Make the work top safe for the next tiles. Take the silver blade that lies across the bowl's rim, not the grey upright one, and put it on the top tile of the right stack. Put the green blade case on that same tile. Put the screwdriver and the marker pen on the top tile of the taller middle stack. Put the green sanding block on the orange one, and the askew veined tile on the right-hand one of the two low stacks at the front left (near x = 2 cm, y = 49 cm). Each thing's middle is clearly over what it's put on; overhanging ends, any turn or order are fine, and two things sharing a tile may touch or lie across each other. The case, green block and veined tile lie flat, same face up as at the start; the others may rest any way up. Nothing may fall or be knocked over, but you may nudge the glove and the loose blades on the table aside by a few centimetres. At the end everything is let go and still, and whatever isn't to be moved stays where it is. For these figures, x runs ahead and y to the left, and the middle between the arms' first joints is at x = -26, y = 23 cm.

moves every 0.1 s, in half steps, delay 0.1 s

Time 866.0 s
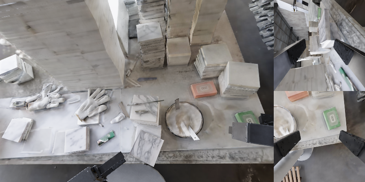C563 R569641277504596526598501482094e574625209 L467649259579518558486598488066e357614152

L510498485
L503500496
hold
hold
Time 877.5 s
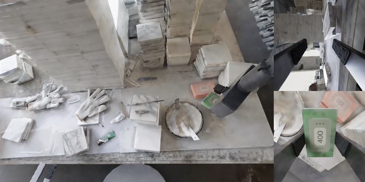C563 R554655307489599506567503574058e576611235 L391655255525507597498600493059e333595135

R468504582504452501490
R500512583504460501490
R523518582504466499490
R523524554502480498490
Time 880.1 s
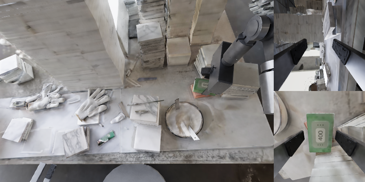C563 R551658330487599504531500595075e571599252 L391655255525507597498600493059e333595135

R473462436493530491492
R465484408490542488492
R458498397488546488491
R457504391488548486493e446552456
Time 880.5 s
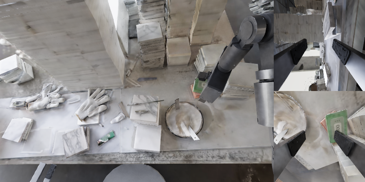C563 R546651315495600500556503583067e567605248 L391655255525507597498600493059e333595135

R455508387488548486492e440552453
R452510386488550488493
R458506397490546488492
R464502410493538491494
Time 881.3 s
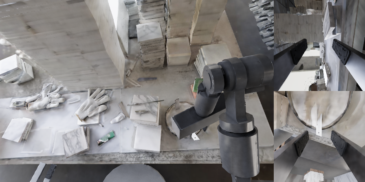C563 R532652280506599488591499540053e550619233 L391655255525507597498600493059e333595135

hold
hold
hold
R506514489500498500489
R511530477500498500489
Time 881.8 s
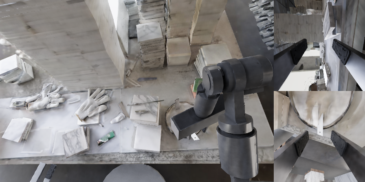C563 R531652278506599487592500540050e550620232 L391655255525507597498600493059e333595135

R512538475500500500490
R509540481500500500493
R505536491
R500532498
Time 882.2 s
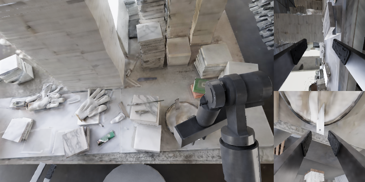C563 R533660274505599487592500540038e551623225 L391655255525507597498600493059e333595135

R500518500500500500462
R500506498500500500462
R500500500500500500482
R500500500500500500483
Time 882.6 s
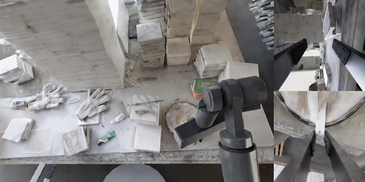C563 R533663274505599487592500540018e552624223 L391655255525507597498600493059e333595135

R500500500500500500483
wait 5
R503482494
R503466490
R515446496502498500490
R525434506504498503490
R545442541509496505490
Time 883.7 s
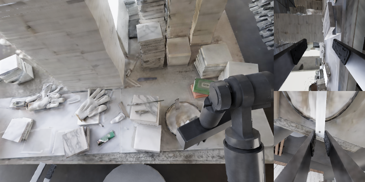C563 R535654273505599488591500541018e554622226 L391655255525507597498600493059e333595135

R560456573515494508490
R571456585515496506490
R575452585515496506490
R575450581513494508490
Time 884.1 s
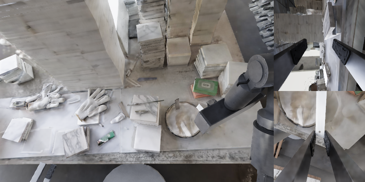C563 R548644287501600497589501545018e563616235 L391655255525507597498600493060e333595135

R578448580513494506490e567452538
R582454578513496506490e568450532
R586460577511496506490
R592470576509496505490
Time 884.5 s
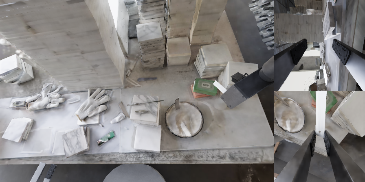C563 R565634304495600507587501549018e576606242 L391655255525507597498600493060e333595135

R594478576509498505490
R590492565508500503490
R583506556506500501490
R559516539
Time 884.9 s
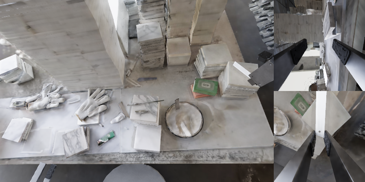C563 R584632319492599513586501551018e586597246 L391655255525507597498600493060e333595135

R534526519502500502490
R515528508
R502528502
R500516500
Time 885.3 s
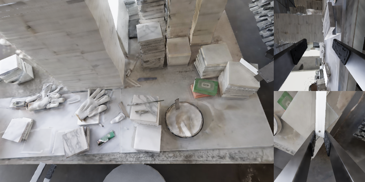C563 R591636324491599514586500551018e589595246 L391655255525507597498600493060e333595135

R500504500
hold
hold
R500502500500500500515
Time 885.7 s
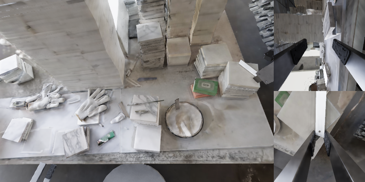C563 R591638324491599514586500551018e589596245 L391655255525507597498600493060e333595135

R500500500500500500515
R500500500500500500508
hold
hold
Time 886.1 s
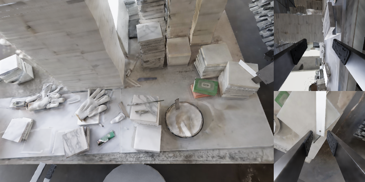C563 R591638324491599514586500551033e589596245 L391655255525507597498600493060e333595135

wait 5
R498480500
R494458499
R457462492502490500500
R422476483500480502500
R394490475499472504500
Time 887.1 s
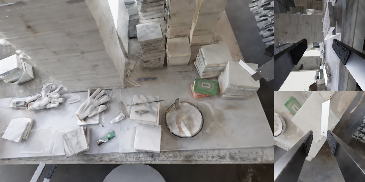C563 R585631323490598515584500555033e587595247 L391655255525507597498600493060e333595135

R374496474499468504500
R371500472499468504505
R368498473499468504505
R370496474501470504500
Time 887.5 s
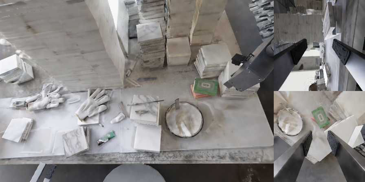C563 R563630318485598512571502570035e579599248 L391655255525507597498600493060e333595135

R368496473501470504500e424518509
R369498471499468504500e422516509
R367498471501468504500
R369496471501468504506
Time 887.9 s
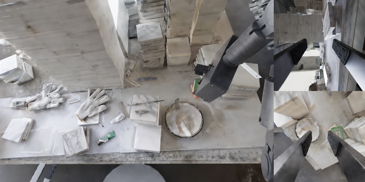C563 R532629312479598508551504586037e562603250 L391655255525507597498600493060e333595135

R371496470501468504506
R369498467502468502500
R371500468502468502500
R370504465503468505500
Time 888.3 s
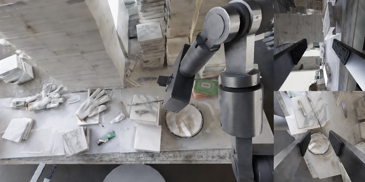C563 R504629305476597503528504596043e547604251 L391655255525507597498600493060e333595135

R372508464503468505500
R372514462501466504506
R374518462501468504506
R378532461501468504500
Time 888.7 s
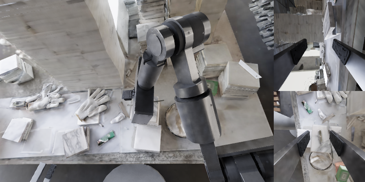C563 R477631297473596499504503600048e532605250 L391655255525507597498600493060e333595135

R383542459501466506500
R391558458501468506505e466510481
R401572460501470506505e477512481
R420582464501474504500
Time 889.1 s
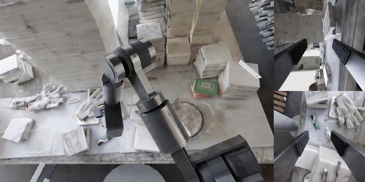C563 R453642288470595493479501598052e521606246 L391655255525507597498600493060e333595135

R439590463499478504500
R457570474499486504500
R474546484500492502500
R489522492e509500505
